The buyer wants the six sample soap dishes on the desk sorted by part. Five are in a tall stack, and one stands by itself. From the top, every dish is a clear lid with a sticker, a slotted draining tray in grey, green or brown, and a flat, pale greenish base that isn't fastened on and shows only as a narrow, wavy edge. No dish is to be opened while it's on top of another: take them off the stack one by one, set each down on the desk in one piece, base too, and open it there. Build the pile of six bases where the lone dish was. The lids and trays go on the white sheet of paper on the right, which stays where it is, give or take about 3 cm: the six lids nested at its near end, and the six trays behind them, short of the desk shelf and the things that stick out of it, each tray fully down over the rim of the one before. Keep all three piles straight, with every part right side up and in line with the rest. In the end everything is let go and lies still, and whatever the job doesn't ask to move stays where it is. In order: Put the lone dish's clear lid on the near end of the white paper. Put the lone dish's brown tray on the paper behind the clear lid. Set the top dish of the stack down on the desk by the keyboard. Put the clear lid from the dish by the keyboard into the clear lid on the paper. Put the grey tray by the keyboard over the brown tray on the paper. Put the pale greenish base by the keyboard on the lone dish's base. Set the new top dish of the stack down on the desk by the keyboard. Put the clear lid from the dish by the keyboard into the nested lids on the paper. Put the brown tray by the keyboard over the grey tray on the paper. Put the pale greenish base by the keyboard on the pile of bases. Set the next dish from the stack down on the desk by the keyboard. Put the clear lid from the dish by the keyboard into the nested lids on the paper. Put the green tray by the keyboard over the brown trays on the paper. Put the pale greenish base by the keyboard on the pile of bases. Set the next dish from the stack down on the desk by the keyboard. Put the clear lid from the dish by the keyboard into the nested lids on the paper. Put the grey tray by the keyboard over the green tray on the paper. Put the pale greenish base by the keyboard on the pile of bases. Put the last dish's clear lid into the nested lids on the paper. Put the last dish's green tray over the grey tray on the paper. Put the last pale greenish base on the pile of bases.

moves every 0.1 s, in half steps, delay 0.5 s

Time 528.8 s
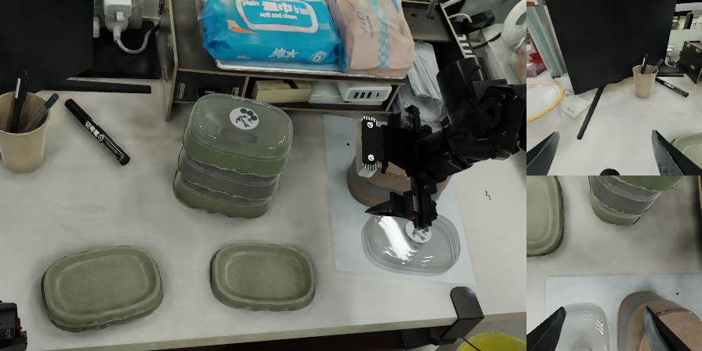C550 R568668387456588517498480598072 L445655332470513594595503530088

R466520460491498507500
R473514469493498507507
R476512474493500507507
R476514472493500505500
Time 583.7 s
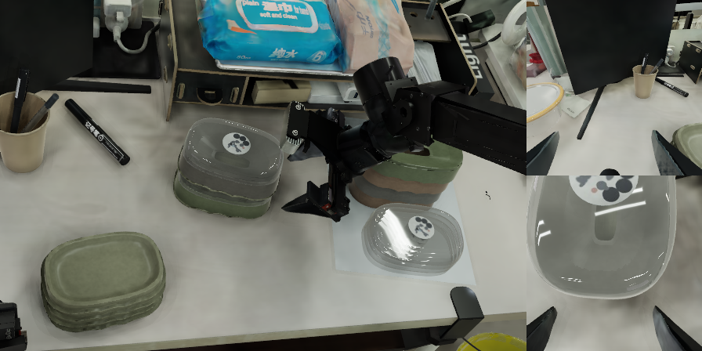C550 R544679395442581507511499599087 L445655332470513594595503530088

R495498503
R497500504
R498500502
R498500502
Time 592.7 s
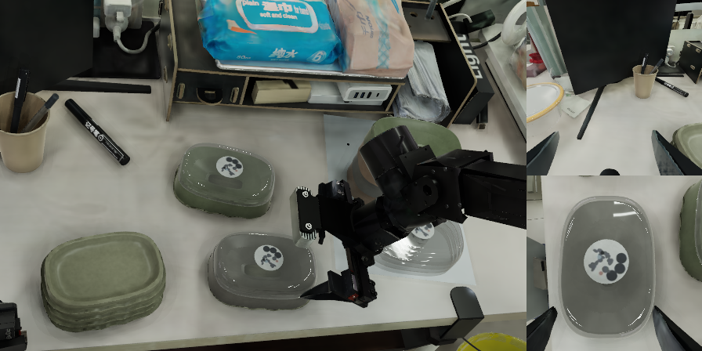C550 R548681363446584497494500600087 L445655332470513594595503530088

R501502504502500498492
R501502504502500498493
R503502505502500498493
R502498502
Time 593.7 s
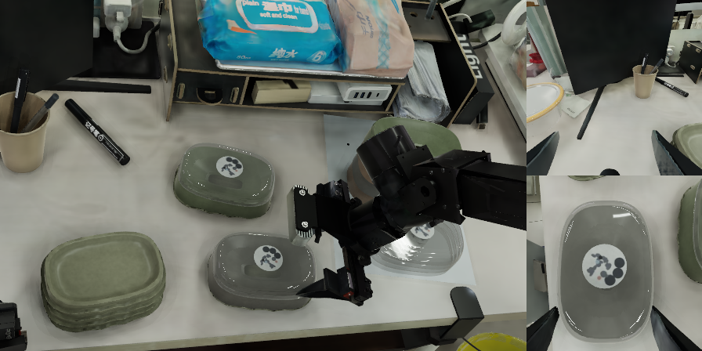C550 R547680363446584498496500600082 L445655332470513594595503530088

R564478515498500502490
R555490509
R553492509
R559494510497498504490
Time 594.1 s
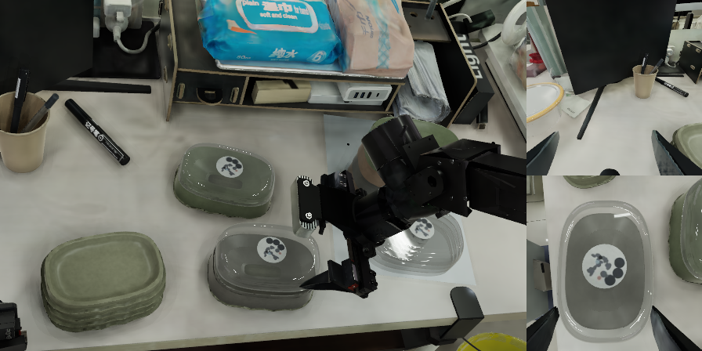C550 R548675364446584499496498600082 L445655332470513594595503530088

R566494515
R566496515
R566498515498496502490
R565502513
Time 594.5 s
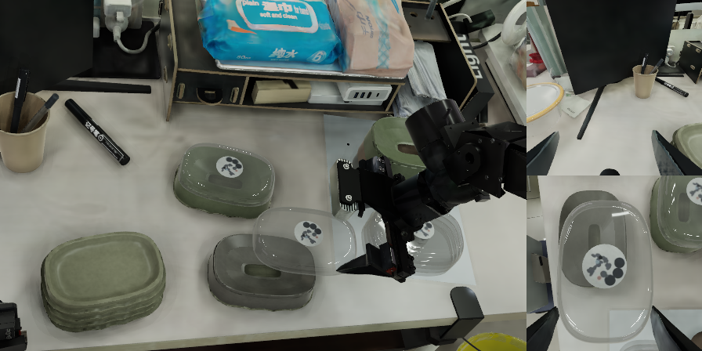C550 R559671368447585500498498600082 L445655332470513594595503530088

R565502513497498504490
R566500515
R566500515
R557500512
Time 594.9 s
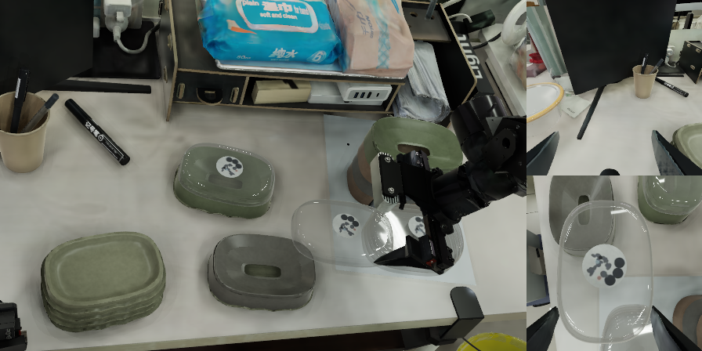C550 R572671373447585502500498600082 L445655332470513594595503530088

R545500508495498503490
R534500506
R526500502
R522500500497498506490
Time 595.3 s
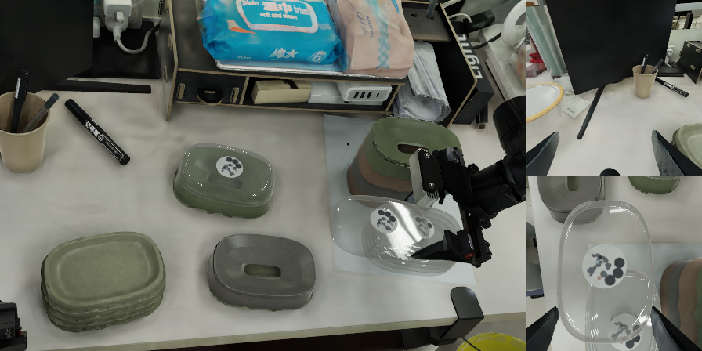C550 R588671378448585502500497600082 L445655332470513594595503530088

R514498498
R511500498
R507504497
R506506499495500505490
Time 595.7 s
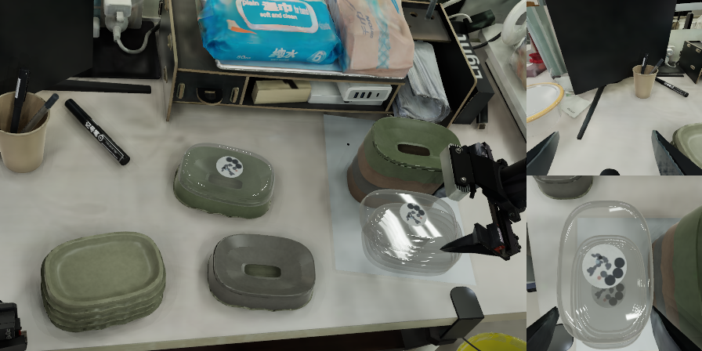C550 R596671381448585503500497600082 L445655332470513594595503530088

R506504499
R508504499
R505502497
R499502496
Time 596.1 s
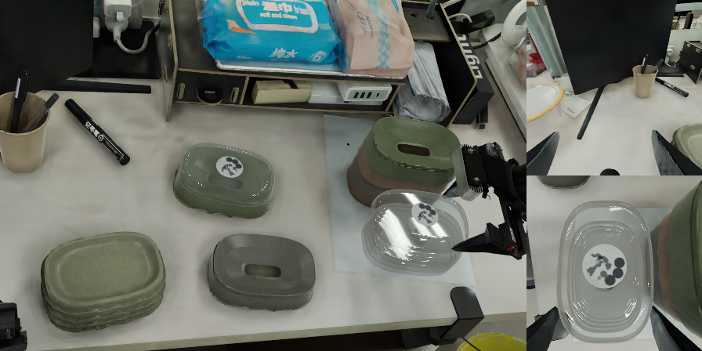C550 R600672382448585503500497600082 L445655332470513594595503530088

R495500493
R495500493
R495500493
R495498493
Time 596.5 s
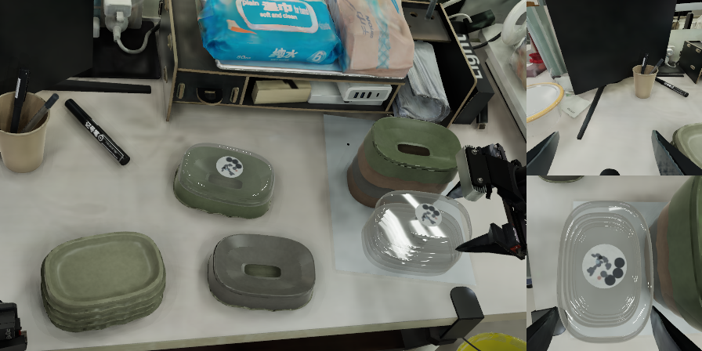C550 R602673382448585502500497600082 L445655332470513594595503530088

R495498495
R496500497
hold
hold
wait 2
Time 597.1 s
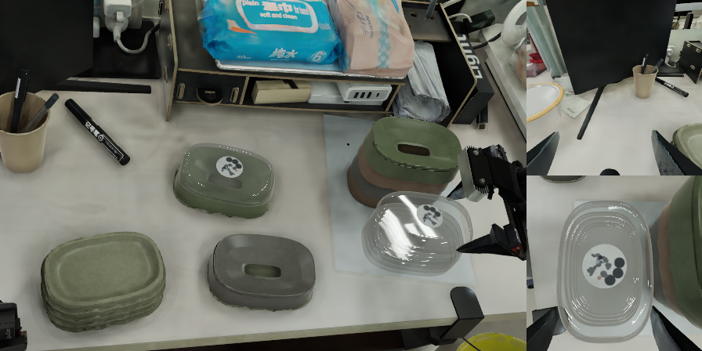C550 R602673382447585501500498600082 L445655332470513594595503530088

R500506500
R500512500
R500510500
R500512502502498498490
R500514502
R500514502
R500508502500500498514
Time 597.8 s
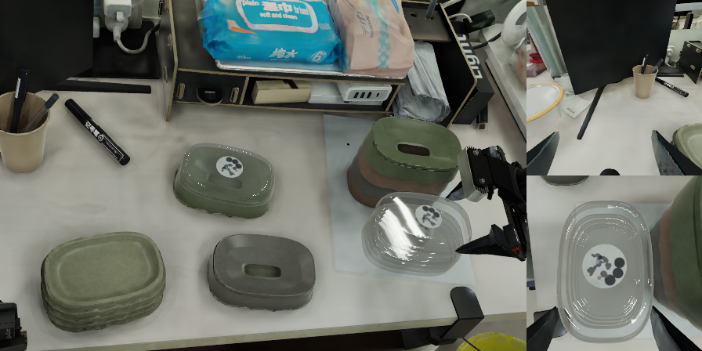C550 R601673382446584501500499600082 L445655332470513594595503530088

R502504502500500498507
R502504500500500500505
hold
hold
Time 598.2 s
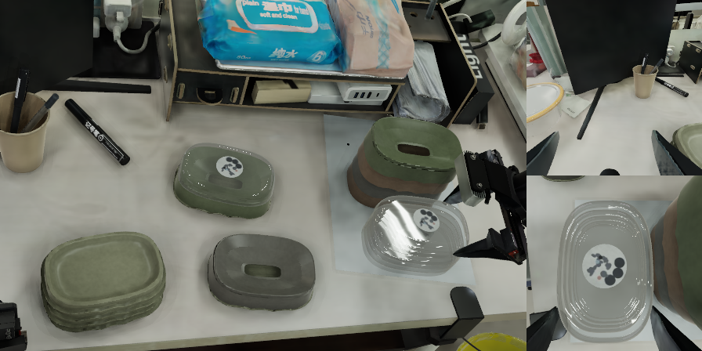C550 R601675382446584501499499600082 L445655332470513594595503530088

hold
hold
hold
hold
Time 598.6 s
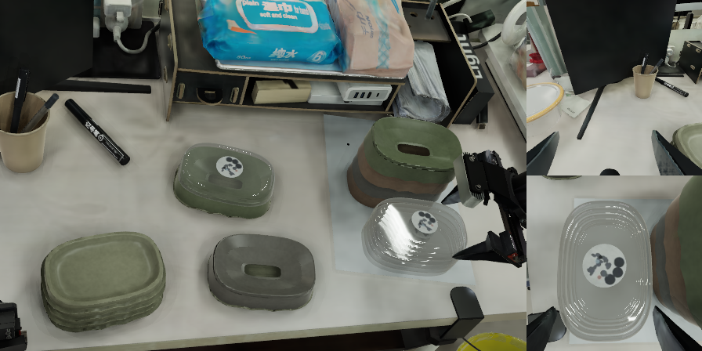C550 R601676382446584501499499600087 L445655332470513594595503530088

hold
R508482499
R516466499
R509460497502500498500
R497464493
R466478488507500495495
R440492484511500494495
R445498489512502492500
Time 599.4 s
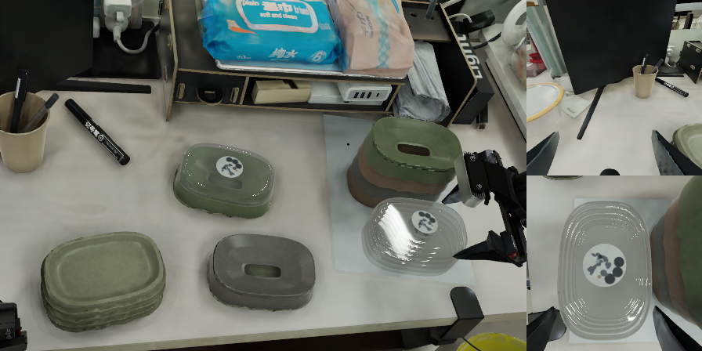C550 R602675382446584501499499600087 L445655332470513594595503530088

R450502495512504492493
R444504494514506490493
R433506490516506491500
R456500498513506494500
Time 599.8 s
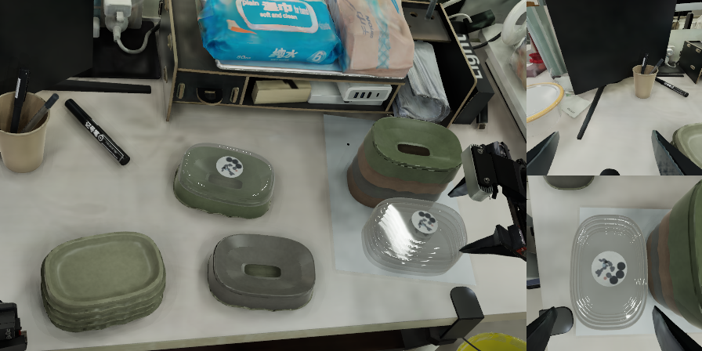C550 R597670379447585503498495600084 L445655332470513594595503530088

R457500501513506494493
R446502495514506490493
R429504490516504491500
R455500500513506494500
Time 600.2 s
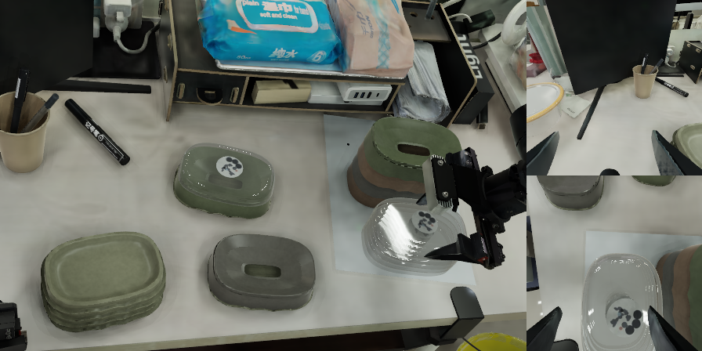C550 R587671376450586508497489599077 L445655332470513594595503530088

R457500503513508494493
R445500499515506493494
R428500492517504493500
R455498500515506496500
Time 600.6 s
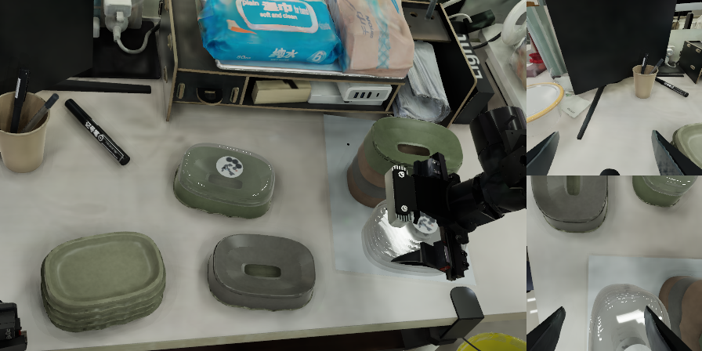C550 R576672373454588514497483598071 L445655332470513594595503530088

R455498502515508496493
R443498498517508495493
R430498494517506493500
R455500500513506494500
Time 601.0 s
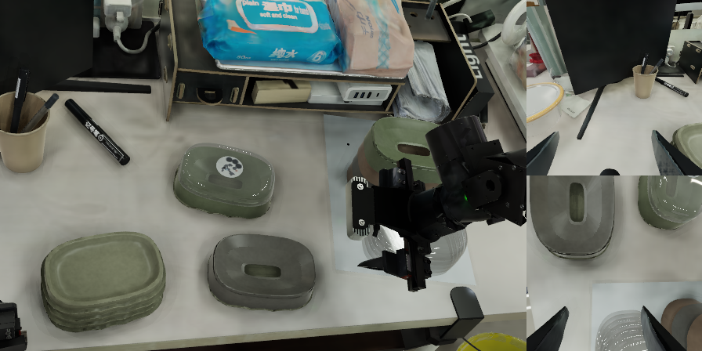C550 R565674371458588520496476597065 L445655332470513594595503530088

R464498506513508496493
R462494508514506498493
R462494506513506498500
R468492507512506500500
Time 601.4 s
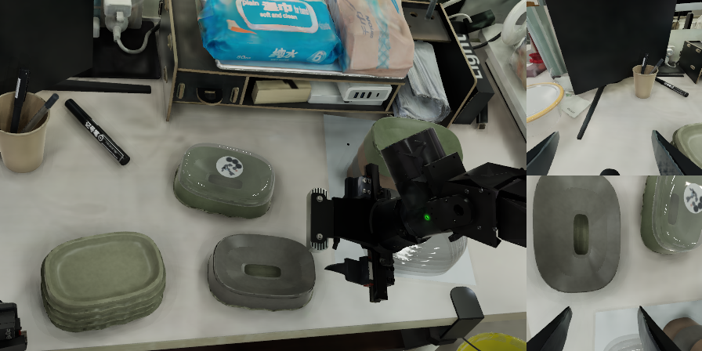C550 R554675368461588527495469595059 L445655332470513594595503530088

R476492508510506500500
R478492508510504500500
R480492511508504499500
R482492509508504501500
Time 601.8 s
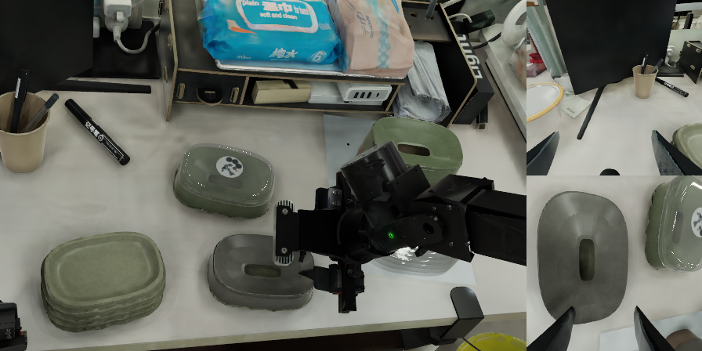C550 R547676366464588531494464593052 L445655332470513594595503530088

R482492509508506501500
R482492509508506501500
R486492510508504501500
R492490511508504501500
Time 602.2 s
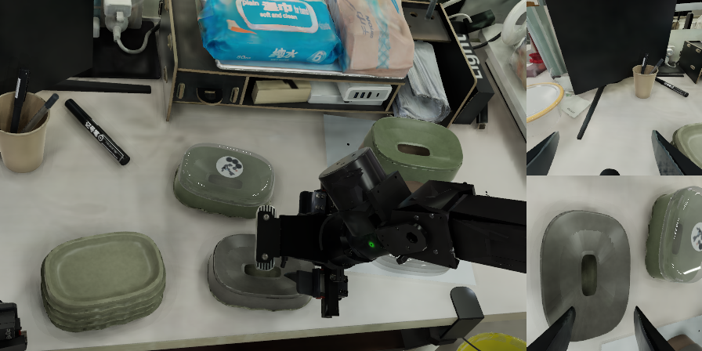C550 R543677365466587534494461592052 L445655332470513594595503530088

R496490511506504501500
R496490511506504503500
R498490512504504503500
R498490512504504503500
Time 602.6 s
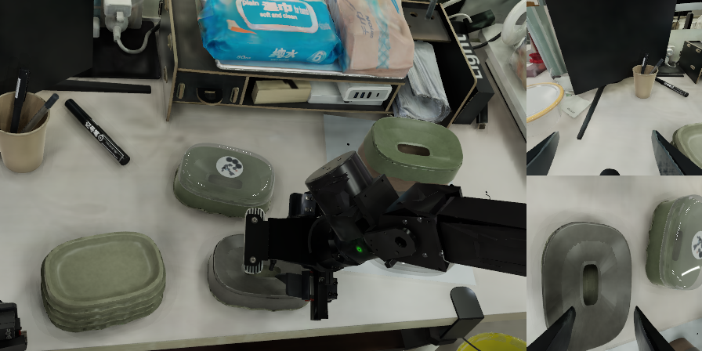C550 R540677365467587536494460591052 L445655332470513594595503530088

R499492508
R499496504
R497496504
R498496502
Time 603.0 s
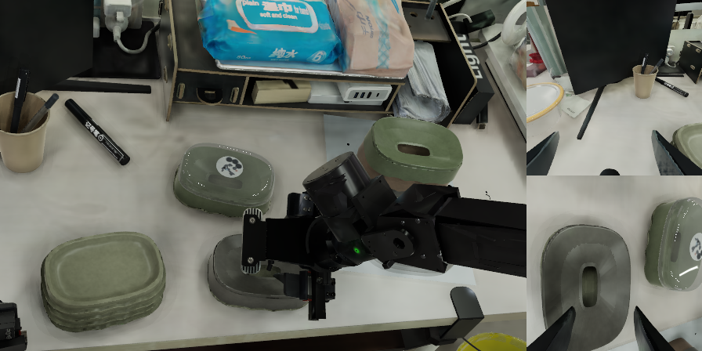C550 R540677365466587537494459591052 L445655332470513594595503530088

hold
hold
hold
R493514507
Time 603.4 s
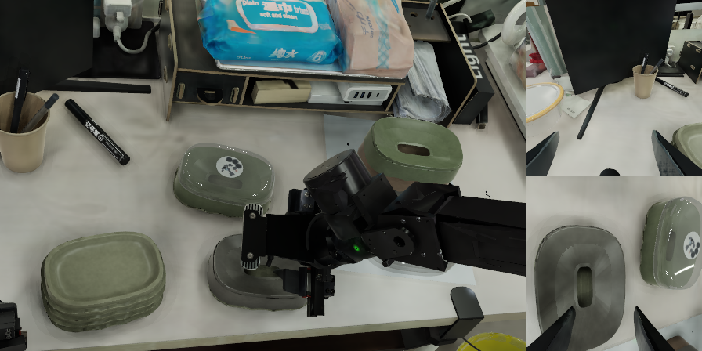C550 R539676366467586538496458591052 L445655332470513594595503530088

R483528513500502500500
R482540519
R486540522
R490536521
R495532517
R498518512
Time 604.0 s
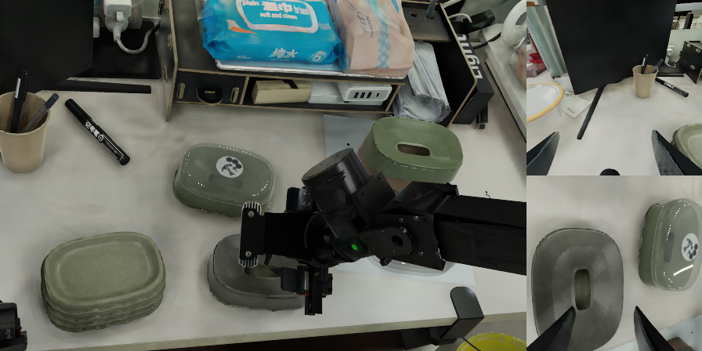C550 R538677367466586539496458591052 L445655332470513594595503530088

R499510504
R498504498
R499506496
R501506496500498498474
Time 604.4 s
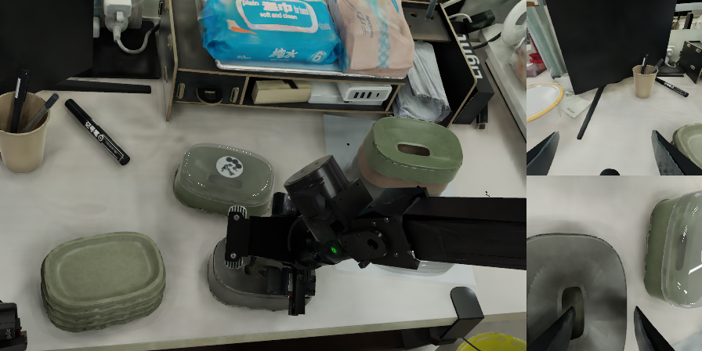C550 R536684370467586539498458591052 L445655332470513594595503530088

R501506496500498498474
R500504498500500500486
R500504498498500500487
R500504498498500500487
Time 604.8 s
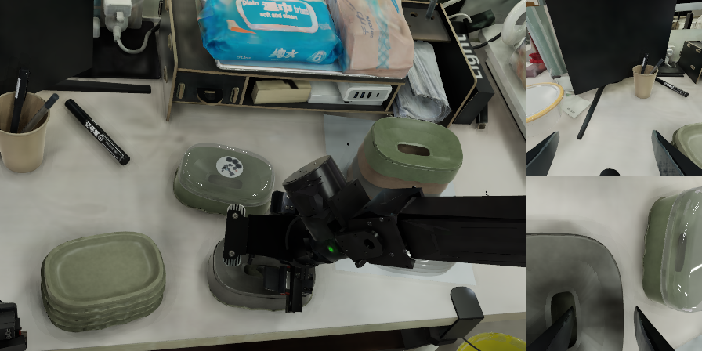C550 R536685372467586540498457590052 L445655332470513594595503530088

R500498498
R502494498
R502484498
R502476498
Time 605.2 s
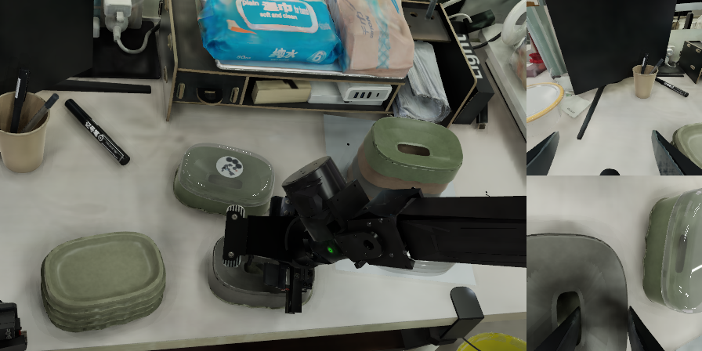C550 R536685371467586540498457590041 L445655332470513594595503530088

R500466498
R498458502
R510450510
R523442518
R540442529
R553448535502502500490
R553456535
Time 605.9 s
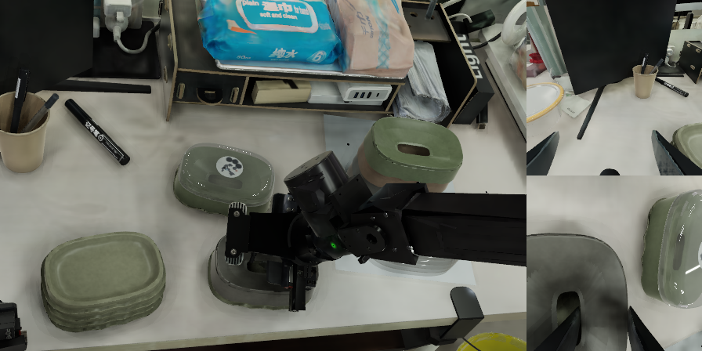C550 R536683371468586539497458591041 L445655332470513594595503530088

R553454535
R551452535
R551452535
R562446541502500500490
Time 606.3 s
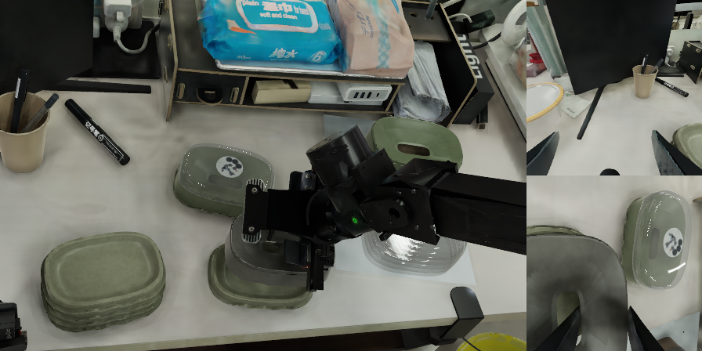C550 R541674375467586539498458591041 L445655332470513594595503530088

R573438547
R571440545
R563450537
R553460531500498498490
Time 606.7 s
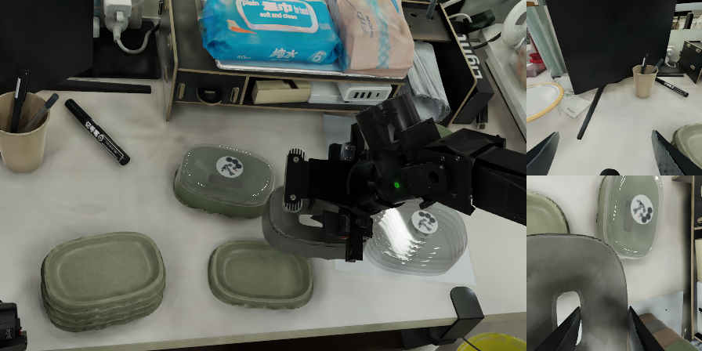C550 R552667382468586539499458591041 L445655332470513594595503530088

R553470533
R559482536
R555488534
R535490522
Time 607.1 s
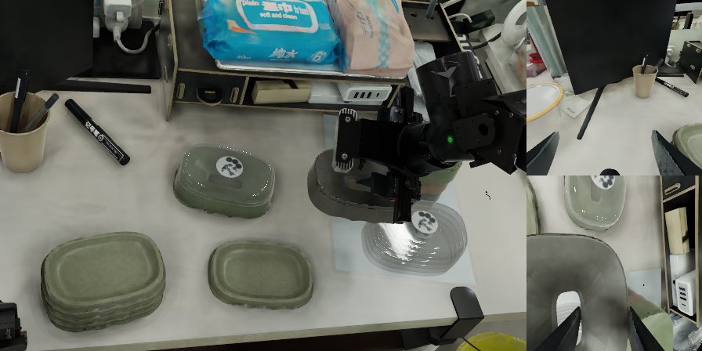C550 R565658391469586541501457590041 L445655332470513594595503530088

R526496517
R520502516
R524504516
R522500516500502502490
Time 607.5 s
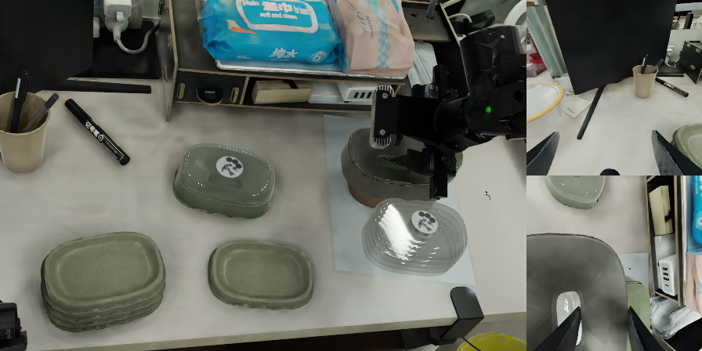C550 R576653398469586541500457590041 L445655332470513594595503530088

R514496515
R512496512
R510496510
R510494510
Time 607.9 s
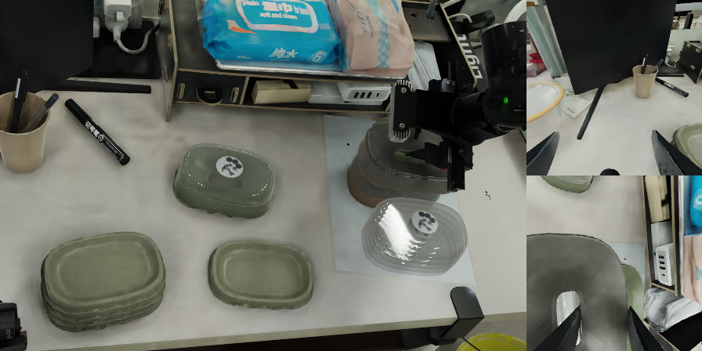C550 R582655402469586540499458591041 L445655332470513594595503530088

R509494510
R510494510
R505494505
R500492502
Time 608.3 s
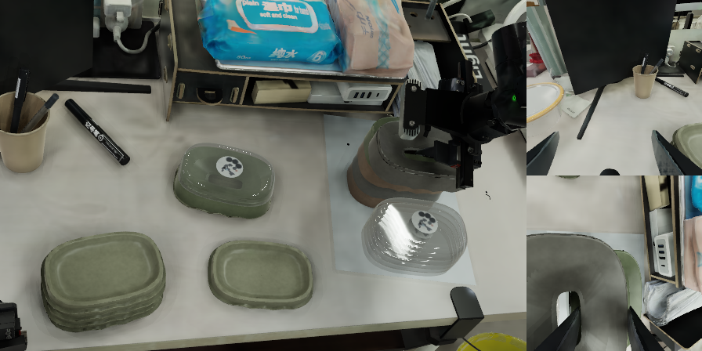C550 R585656404469587540500458591041 L445655332470513594595503530088

R498492502
R498492502
R498492502
R498492502
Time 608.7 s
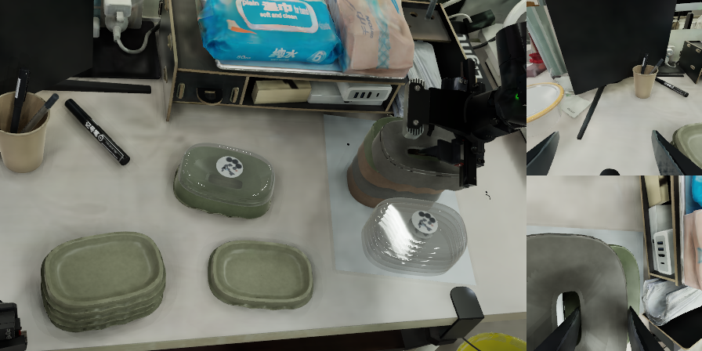C550 R587657406469587540500458591041 L445655332470513594595503530088

R498492502
R500494502
R500496500
hold
hold
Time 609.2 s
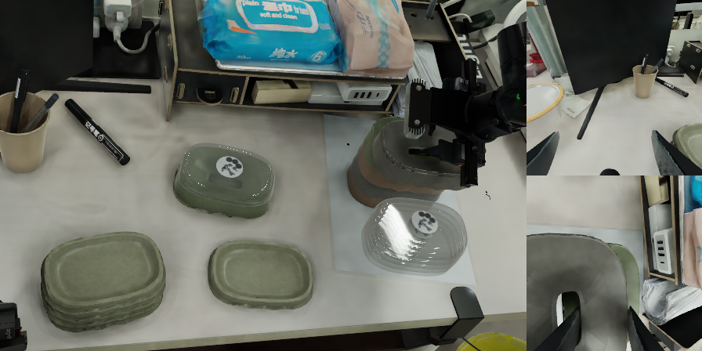C550 R587657406469586540500458591041 L445655332470513594595503530088

hold
R502498511
R504496523
R506500534502500500490
